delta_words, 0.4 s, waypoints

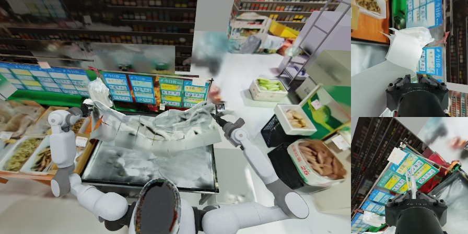R 270 785 670, -31 38 87, 59 80 -14, 10. L -587 751 703, -1 57 82, 6 -82 57, 19. Camera 1323, 1 77 63, 100 -1 0

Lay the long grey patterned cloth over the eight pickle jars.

R right 8 down 9 away 130 tipnear 1 close 10 L right 13 down 10 away 146 tipaway 0 close 19
